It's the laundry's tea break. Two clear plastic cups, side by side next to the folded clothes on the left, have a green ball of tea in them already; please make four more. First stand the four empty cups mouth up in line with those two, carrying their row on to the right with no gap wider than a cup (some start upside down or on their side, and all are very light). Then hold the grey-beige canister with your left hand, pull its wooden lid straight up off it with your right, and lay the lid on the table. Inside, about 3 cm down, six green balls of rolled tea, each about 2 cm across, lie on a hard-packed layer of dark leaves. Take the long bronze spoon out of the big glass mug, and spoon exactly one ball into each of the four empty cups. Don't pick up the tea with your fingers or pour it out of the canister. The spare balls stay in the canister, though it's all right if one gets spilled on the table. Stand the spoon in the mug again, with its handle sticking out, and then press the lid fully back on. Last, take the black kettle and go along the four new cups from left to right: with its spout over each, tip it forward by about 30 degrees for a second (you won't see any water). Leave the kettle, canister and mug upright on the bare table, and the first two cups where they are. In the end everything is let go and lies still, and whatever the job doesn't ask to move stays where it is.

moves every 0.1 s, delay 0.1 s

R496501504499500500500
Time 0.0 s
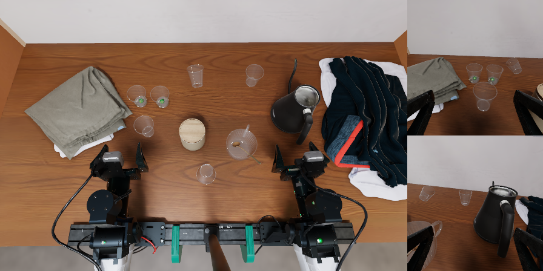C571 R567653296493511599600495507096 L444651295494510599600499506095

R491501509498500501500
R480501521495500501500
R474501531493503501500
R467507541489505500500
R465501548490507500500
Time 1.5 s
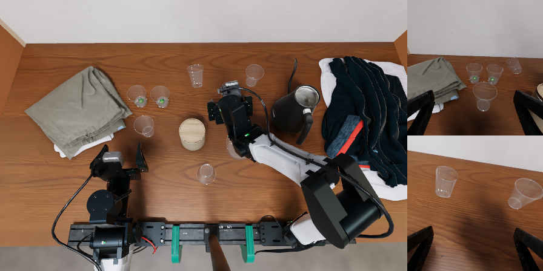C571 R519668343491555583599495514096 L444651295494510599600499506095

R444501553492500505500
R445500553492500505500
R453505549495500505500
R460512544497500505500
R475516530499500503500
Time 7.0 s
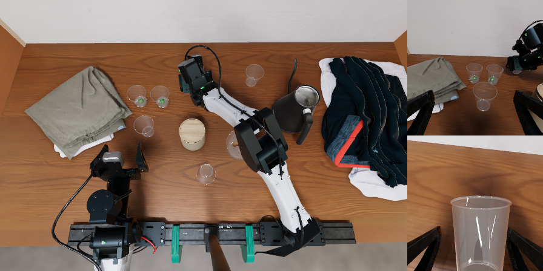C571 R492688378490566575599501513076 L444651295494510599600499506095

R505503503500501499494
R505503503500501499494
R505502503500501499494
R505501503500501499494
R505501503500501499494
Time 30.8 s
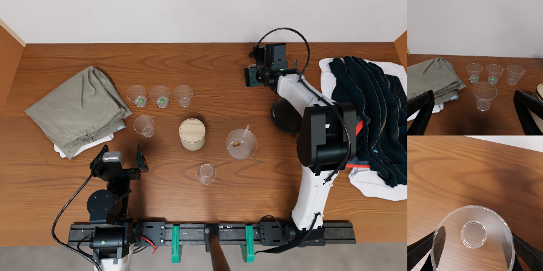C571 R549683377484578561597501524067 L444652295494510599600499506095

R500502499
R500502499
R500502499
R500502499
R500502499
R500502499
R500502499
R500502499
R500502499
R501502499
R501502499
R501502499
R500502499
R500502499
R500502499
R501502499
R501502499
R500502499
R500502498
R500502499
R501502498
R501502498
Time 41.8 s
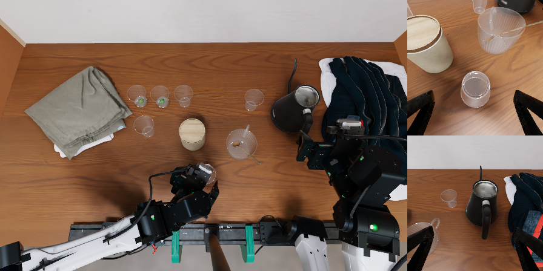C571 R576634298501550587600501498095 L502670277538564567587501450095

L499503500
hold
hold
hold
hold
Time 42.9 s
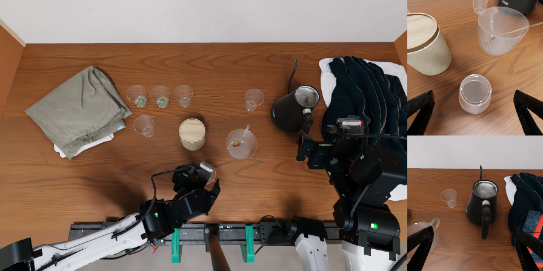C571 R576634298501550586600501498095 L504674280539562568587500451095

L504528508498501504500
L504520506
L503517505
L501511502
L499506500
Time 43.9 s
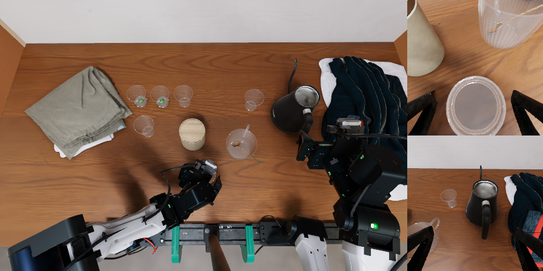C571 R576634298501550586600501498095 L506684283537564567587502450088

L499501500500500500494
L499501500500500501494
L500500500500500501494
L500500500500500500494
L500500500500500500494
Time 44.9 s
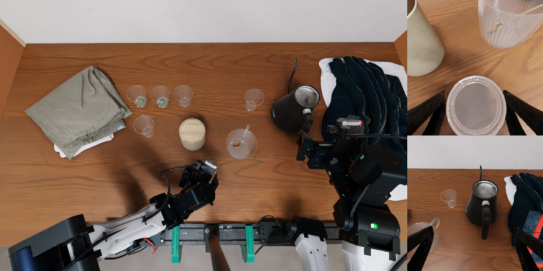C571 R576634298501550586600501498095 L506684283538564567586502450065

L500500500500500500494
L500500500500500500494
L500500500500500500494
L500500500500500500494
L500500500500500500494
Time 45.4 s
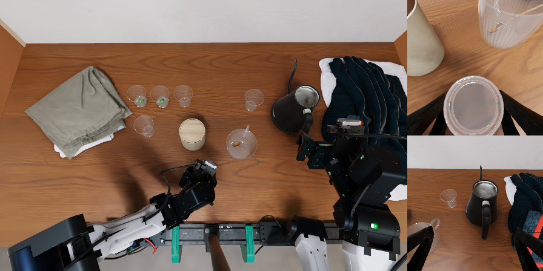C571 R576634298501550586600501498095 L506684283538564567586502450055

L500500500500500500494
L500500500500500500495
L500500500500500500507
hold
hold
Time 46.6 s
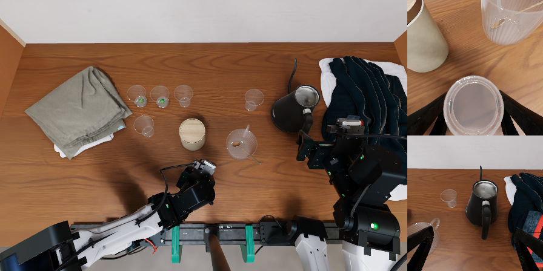C571 R576634298501550586600501498095 L504681282535568564587503451054

L520459501475484468500
L518478497467482468500
L517486493463481468500
L519486493461479469500
L520488492460478472500
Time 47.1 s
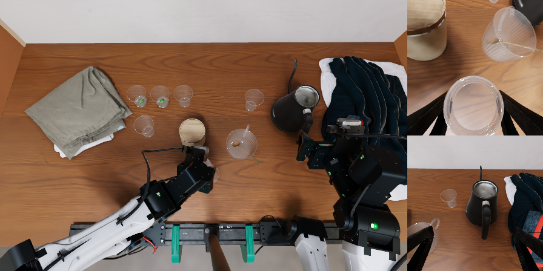C571 R576634298501550587600501498095 L505672283543576549590463477054

L519491492458476477500
L519491492457475481500
L518493493456475486500
L517494494457474489500
L517495495457474492500
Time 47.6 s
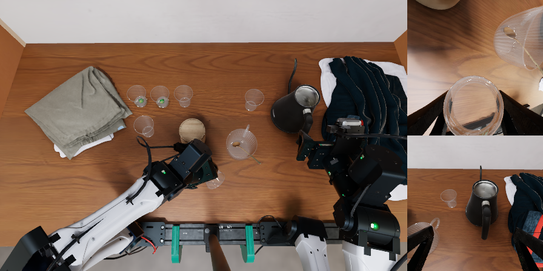C571 R576634298501550587600501498095 L507675280546587519581450531054

L516496496457474494500
L516496497457475495500
L516496496457475496500
L516499496461477496500
L516502497466479496500
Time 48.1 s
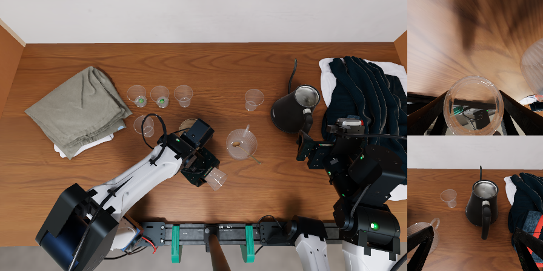C571 R576634298501550587600501498095 L509680278545588484563482575054

L511511496476485497500
L507518495485491497500
L506517496492495498500
L502516494493496499500
L501509495494497500500
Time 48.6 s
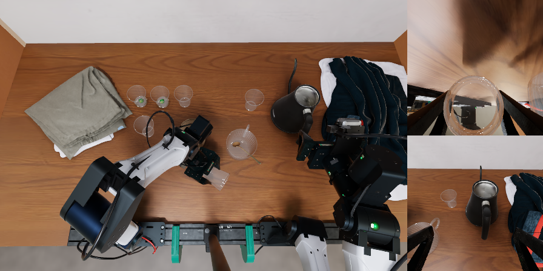C571 R576634298501550587600501498095 L511687277550582472552498585054

L501503495495497500500
L501501496496498500500
L500501496496498500500
L500501497496498501531
L500501497496498501531
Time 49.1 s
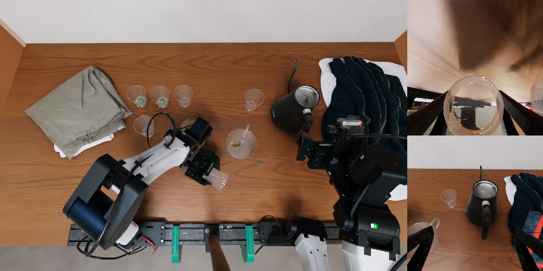C571 R576634298501550587600501498095 L511688277551581471552499586062

L500501497497498501516
L501501497497498500500
L500501497497498501500
L500501497496498501500
L501488499499499499500
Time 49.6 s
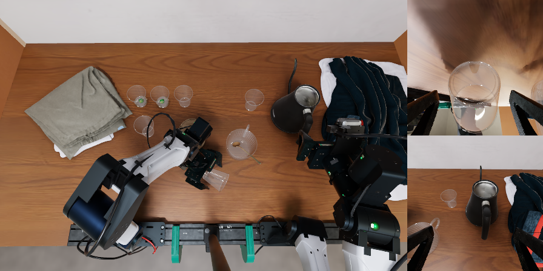C571 R576634298501550587600501498095 L511688277550581470552499586085

L501475501501499497500
L495458499504501498500
L490443498507503498500
L499445498517518496510
L508455497525531494510
L513471496529540495505
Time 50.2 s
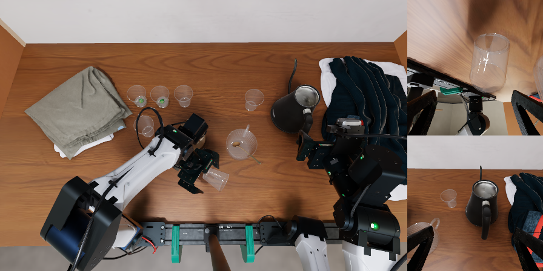C571 R576634298501550587600501498095 L507674273548583470558496581092

L514480495531544496500
L514483498532544496500
L513483499533545496500
L512482499532545496500
L512482500531546496500
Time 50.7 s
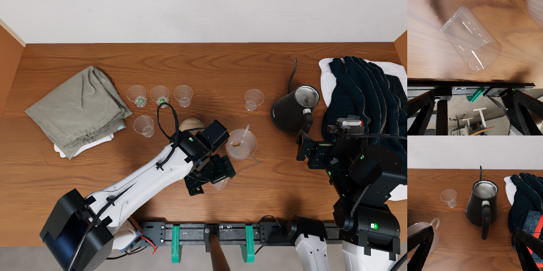C571 R576634298501550587600501498095 L513670269536590476590473533094

L511485501528547498500
L510489502526548500500
L510490503524550502500
L509492503522551503500
L508493504520552505500
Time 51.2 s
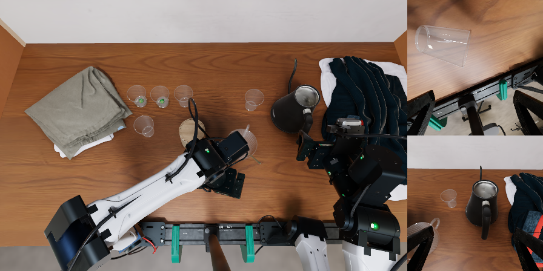C571 R576634298501550587600501498095 L516667266524596484591472469094

L507492505518553506500
L506492507516553507500
L505493508514554509500
R507499497500504500500 L504493509512554511500
R514499495500508500500 L504494509511554512500
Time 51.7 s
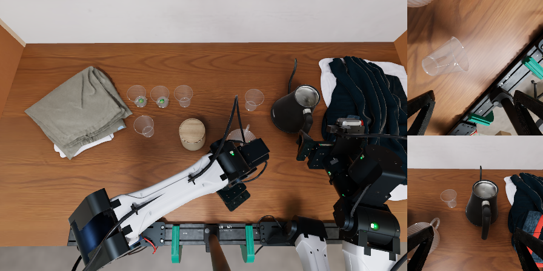C571 R577634298501550587600501498095 L518666266504599489554489417094

R526496489500515500500 L503494510510553513500
R536494483500521500500 L502494511509553515500
R548490477500528500500 L502495512508553516500
R555489473500532499500 L502497512507552516500
R554490473500532500500 L500505516506549515500
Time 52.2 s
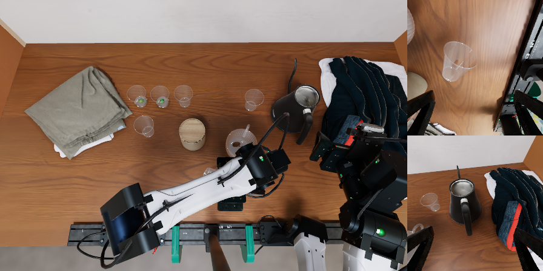C571 R589632294521551584597501474095 L517666267481598501493499400094

R549491474500530500500 L499512520506545515500
R537494480500523500500 L499516522504532511500
R527497485499517500500 L498520520503520507500
R515501491499510501500 L496514513501511505500
R508500494499506501500 L495507507501505505500
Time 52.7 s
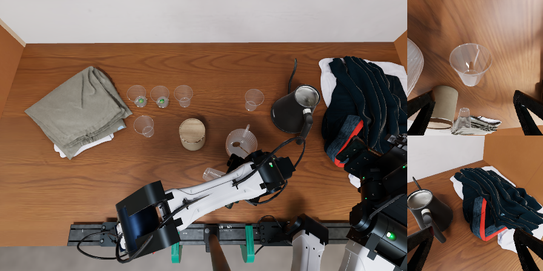C571 R606628287547549573584501445095 L517672272472595515452500412094

R504500496499503500500 L497502505501503503500
R503500497 L498501503501502503500
R502502497 L498501502
R502502497 L498501502
R502502497 L499501503
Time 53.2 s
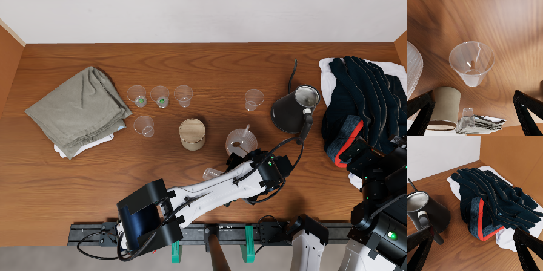C571 R607628286549549572582501443095 L517673273471594516449499414094

R502502497 L499501503
R501502498 L499501502
R501502498 L499501502
R501502498 L499501503
R501502498 L499501502
R500502498 L499501502
R500502498 L499501502
R500502498 L499501503
R500502498 L499501502
R500502498 L500501502
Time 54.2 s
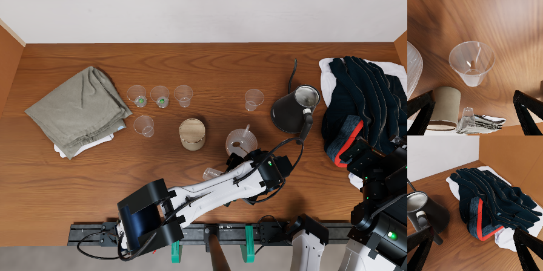C571 R607628286549549571582501443095 L517673273471594516449499414094

L500500502
hold
hold
hold
hold
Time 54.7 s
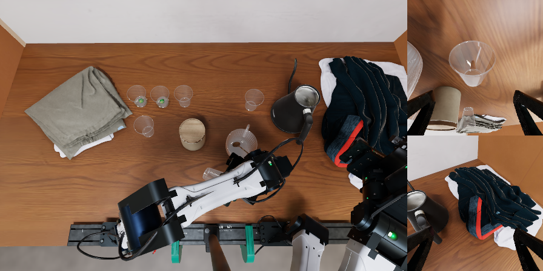C571 R607629286550550571581501442096 L516673274470594516449499414094

hold
hold
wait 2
L500505501
L500511501
L497523502500499500500
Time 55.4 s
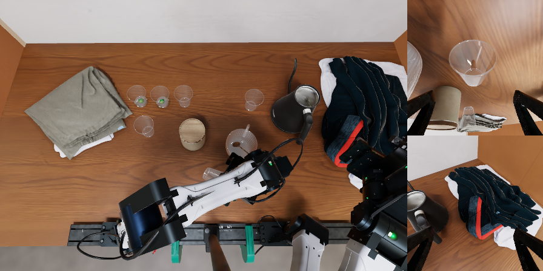C571 R607629285550550571581501442096 L517674274470594517448499414094

L492534502
L488537502499499503500
L487534501499499503500
L489526501
L490522500
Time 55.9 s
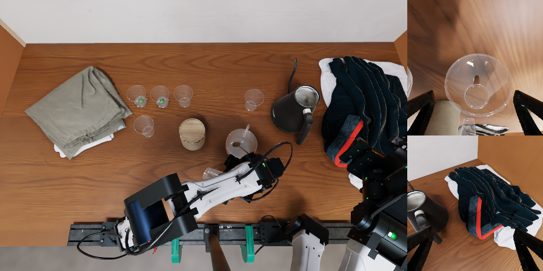C571 R607629285550550571581501442096 L516685276471594518450501414094

L492514500
L493509499
L494505499499500501495
L494504499499500501495
L494504498499500501494
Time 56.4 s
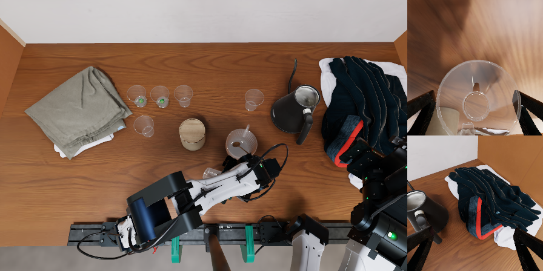C571 R607629285550550571581501442096 L515689276470594517450500413091

L495504498499500501494
L495504498499500501494
L495504498499500501494
L495503498499500501494
L495503498499500501494
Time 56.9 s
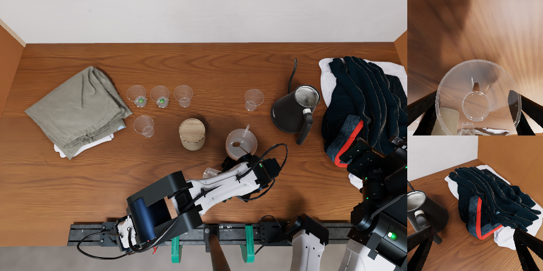C571 R607629285550550571581501442096 L515689276470594517450500413080

L496503499500500501494
L497502499500500501494
L497502499500500501494
L497502499500500500494
L497502499500500500494
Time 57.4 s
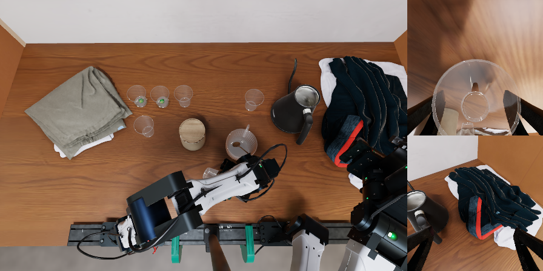C571 R607629285550550571581501442096 L515689276470594517450500413069

L497502499499500500494
L497502499499500501494
L497501499500500500495
L497501499500500500495
L497502499499500501507
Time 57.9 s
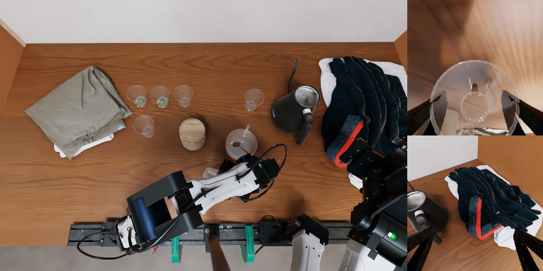C571 R607629285550550571581501442096 L515689276470594517450500413065

L497501499
L497501499
L498502499
L499502499
L498502499
L498502499
L498502499
L498502499
L498502499
L498501499
L498501499
L498502499
L498502499
L498502499
L501487501501500498500
L505473502502500495500
L506454502502500495500
L509437504503500493500
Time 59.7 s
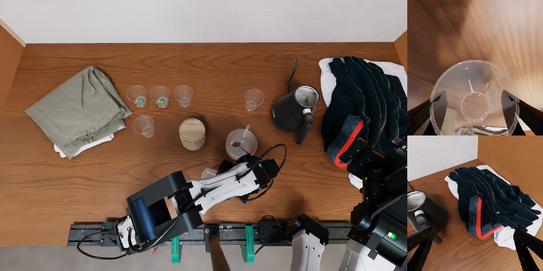C571 R607629285550550571581501442096 L513688275467593516450497413065

L515427516502497484500
L516427526500494477500
L518439545498490467500
L521452557497488460500
L522469562494487458500
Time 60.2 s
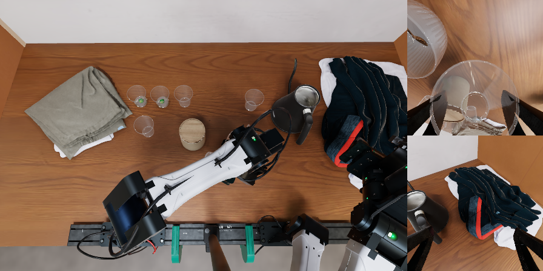C571 R607629285550550571581501442096 L516665288485598516460509409065

L523480561491488459500
L525484559490488457500
L529488559490488455500
L526501554487488456500
L525509550486487456500
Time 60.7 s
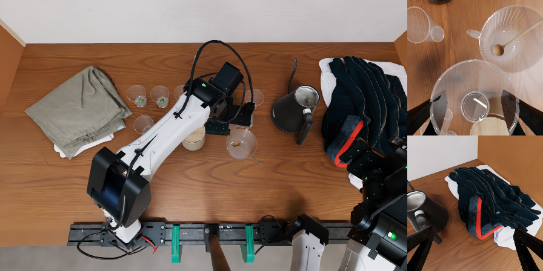C571 R607629285550550571581501442096 L520661320534593517492520402065

L525512549485487455500
L523515546483487455500
L519521534482490461500
L517524524482492467500
L513529507483496477500
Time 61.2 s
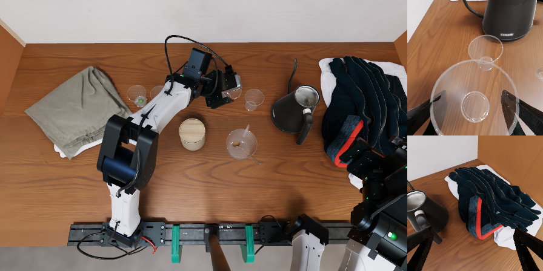C571 R607629285550550571581501442096 L526668349573563526521515404065

L510533496485499485500
L506532490488501491500
L504530490492502494500
L503523491494502495500
L502518492495502496500
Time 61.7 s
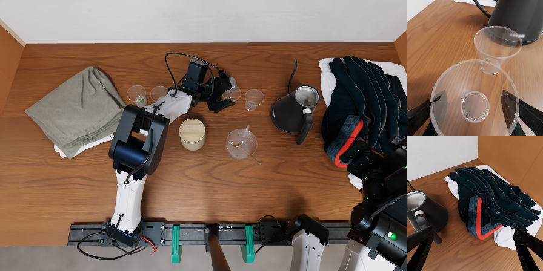C571 R607629285550550571581501442096 L529681351581554524526503404065

L502510493495502497500
L502506493495502497500
L501506493496502498500
L501505493496502498500
L501505493496501498514
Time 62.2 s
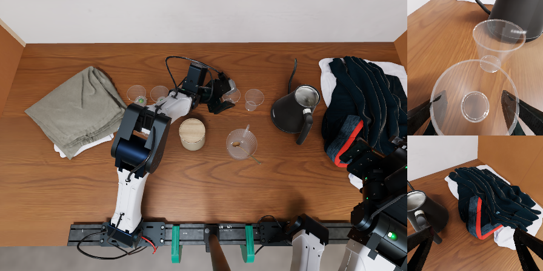C571 R607629285550550571581501442096 L529683351581553523526502403065

L501505493496501498512
L501505493496502498507
L502504494496502498500
L502503494497502497500
L502501495497502497500
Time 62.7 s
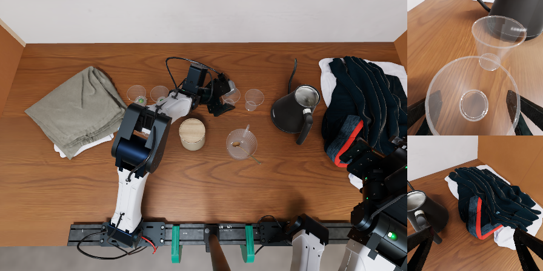C571 R607629285550550571581501442096 L529685351581554523526501403077

L499483494499502497500
L496465494502502496500
L485450490502502497517
L476432488503503497517
L464422485505503499509
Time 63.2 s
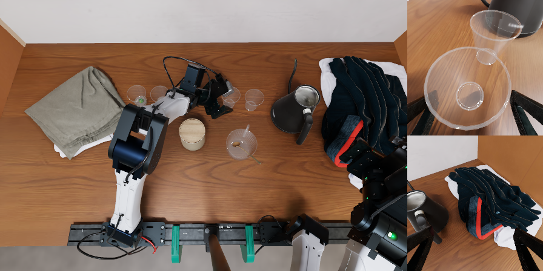C571 R607629285550550571581501442096 L525682348579557521527497404090

L455424482506504501500
L449428481508504504500
L447431484510504506500
L446435484511505507500
L444436485512505508500
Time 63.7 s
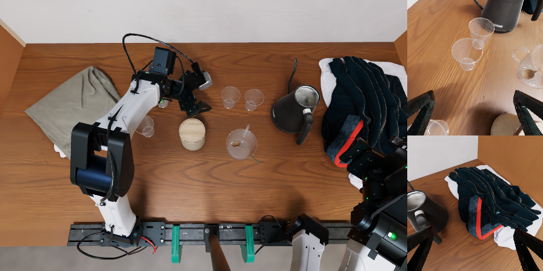C571 R607629285550550571581501442096 L502662340573566517529492405094

L440446483512505510500
L437455482512505511500
L435474479510505512500
L434489476508506513500
L433500476506506514500
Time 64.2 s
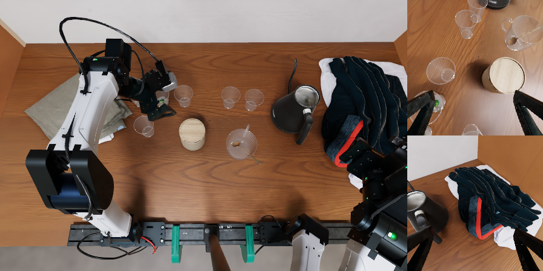C571 R607629285550550571581501442096 L474651329562577515530493405094

L433507475505506514500
L442519478504506513500
L451527480503507512500
L474528486503507508500
L491526494503505504500
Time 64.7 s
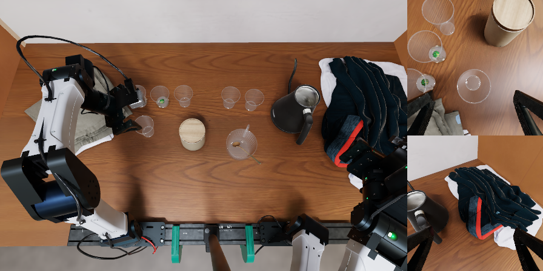C571 R607629285550550571581501442096 L449660321549586512529497404094

L502514497502504501500
L504505497
L505500499
L505499499
L505499499
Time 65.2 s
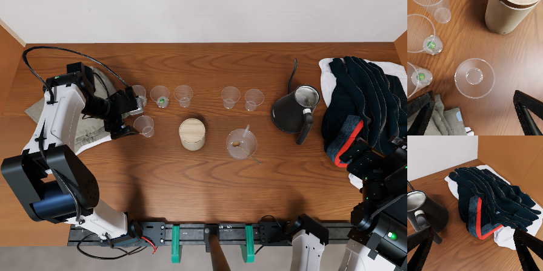C571 R607629285550550571581501442096 L447666320546588512526499403094

L505499499
L505499499
L505499499
L505498499
L504498500
L503497501
L503497501
L503497501
L503497501
L503497501
L503497501
L503497501
L503497500
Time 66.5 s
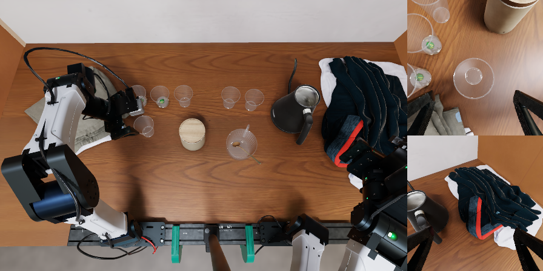C571 R607629285550550571581501442096 L447666319547588511526499403094

L503497500
L502498500
L502498500
L501498500
L501498500
L501498500
L501498500
L503508500499500499500
L505519500497500499500
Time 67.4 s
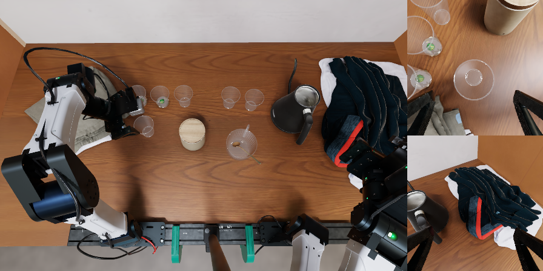C571 R607629285550550571581501442096 L447666320547587512525499403094

L508527500497500499500
L511532500497500499500
L511531499497499499500
L510527499497498499500
L507521499497497499500
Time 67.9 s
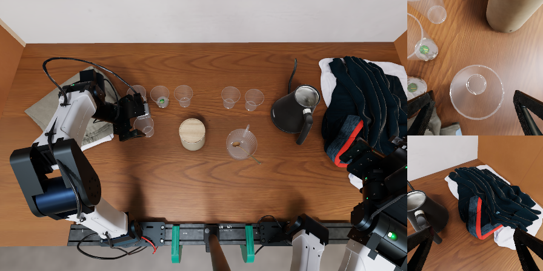C571 R607629285550550571581501442096 L451675321547587513523503403094

L505518499497497499500
L503513498496497499500
L502510497496497499500
L502507498496498499495
L501506498496498499495
